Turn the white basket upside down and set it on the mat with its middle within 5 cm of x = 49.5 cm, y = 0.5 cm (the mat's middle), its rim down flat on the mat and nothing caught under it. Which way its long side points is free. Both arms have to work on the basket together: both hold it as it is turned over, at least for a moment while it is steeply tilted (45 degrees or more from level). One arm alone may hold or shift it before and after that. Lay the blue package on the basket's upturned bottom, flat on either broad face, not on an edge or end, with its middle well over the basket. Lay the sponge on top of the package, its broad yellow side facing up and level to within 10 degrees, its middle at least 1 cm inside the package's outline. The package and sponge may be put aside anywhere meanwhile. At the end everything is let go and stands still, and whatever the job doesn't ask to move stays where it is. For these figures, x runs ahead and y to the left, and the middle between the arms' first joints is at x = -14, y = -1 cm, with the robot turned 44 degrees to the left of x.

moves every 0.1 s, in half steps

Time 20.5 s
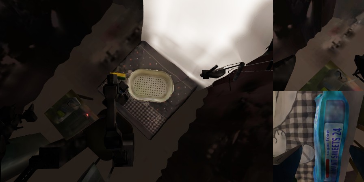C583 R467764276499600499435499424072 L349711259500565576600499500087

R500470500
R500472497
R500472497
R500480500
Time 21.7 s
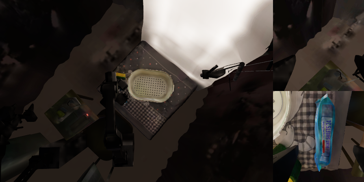C583 R467751276499600499435499424080 L349711259500565576600499500087

hold
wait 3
R499500507503496500500
R500498524510486498500
R501498549517470496500
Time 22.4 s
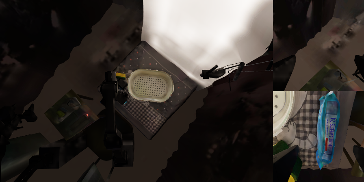C583 R467751279499600503440502420080 L349711259500565576600499500087

R503496569524458492500
R502492582528452490500
R501488586530450487500
R500484584530450484500
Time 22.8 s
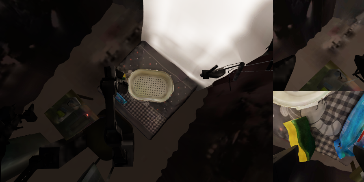C583 R467750293500598519465518408080 L349711259500565576600499500087

R503484572526458483500
R502486558520466486500
R501492535514480491500
R502498515505492497500
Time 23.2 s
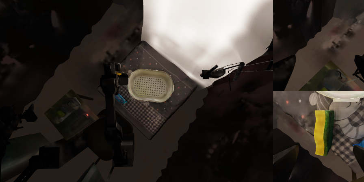C583 R466747305502594534492534406080 L349711259500565576600499500087

hold
hold
hold
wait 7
R500512503499500499495
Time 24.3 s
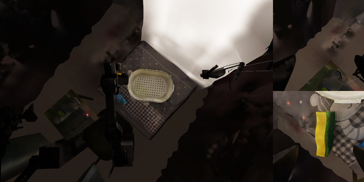C583 R467748305502594534492534406079 L349711259500565576600499500087

R500522506496500499495
R499530507494500500495
R500530506494500500500
R502528507496500499500
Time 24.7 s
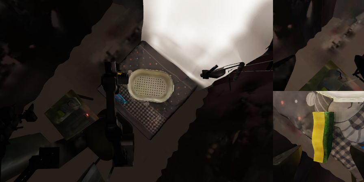C583 R467753306502595531492531405071 L349711259500565576600499500087

R500522506
R499522507497500500495
R500524508499502501495
R501528511500500500495
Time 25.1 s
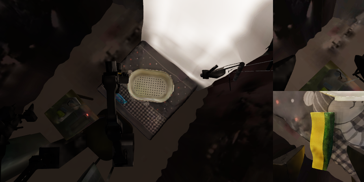C583 R467758308503596530491530405064 L349711259500565576600499500087

R501530511
R499528510
R500528508
R500528508
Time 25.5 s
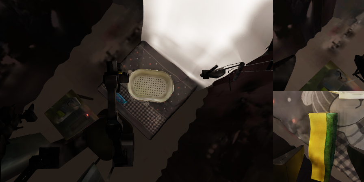C583 R467764310503595530491530405063 L349711259500565576600499500087

R500518506500500500495
R500506503500500500495
R497500500500500500492
R500500500500500500492
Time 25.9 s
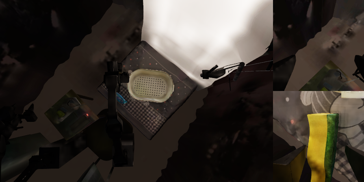C583 R467765310503595530491530405050 L349711259500565576600499500087

R499500499500500500492
R500500500500500500492
R500500500500500500492
R499498501500500500492
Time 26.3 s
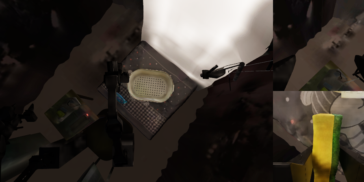C583 R467765310503595530491530405034 L349711259500565576600499500087

R500502500500500500492
R499500501500500500492
R499500499500500500492
R500498500500500500495
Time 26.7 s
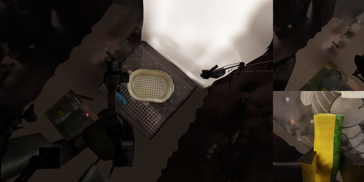C583 R467765310503595530491530405022 L349711259500565576600499500087

R500500500500500500492
R500498500500500500492
R499502499500500500495
R499498501500500500492
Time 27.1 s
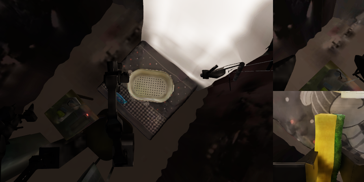C583 R467766310503596529491530405019 L349711259500565576600499500087

R499500499500500500495
R500498500500500500495
R499488499503500500506
R500474500
